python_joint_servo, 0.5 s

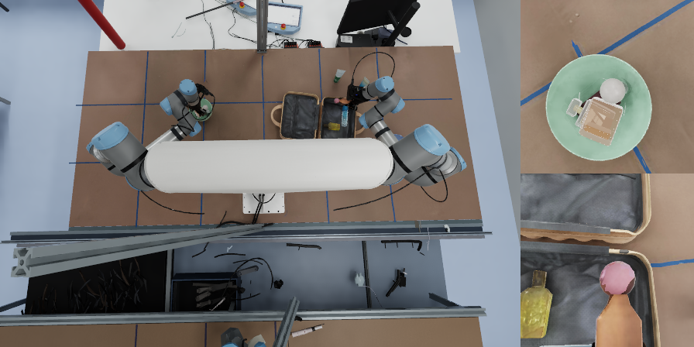R joints 67 -91 101 -55 135 -36, 513 -517 161, 20 25 -95, 98 -14 17, 35. L joints -50 -105 -115 -81 -119 -18, 467 393 170, 2 11 -99, -52 -85 -11, 52. Camera -175 29 1620, 18 0 -98, -3 -100 0
right.servo_j([1.163, -1.580, 1.766, -0.963, 2.354, -0.628])
right.gripper.move(0.035)
left.servo_j([-0.868, -1.825, -2.002, -1.409, -2.074, -0.308])
left.gripper.move(0.052)

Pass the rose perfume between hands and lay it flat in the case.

right.gripper.move(0.000)
left.servo_j([-0.979, -1.768, -1.900, -1.553, -2.247, 0.137])
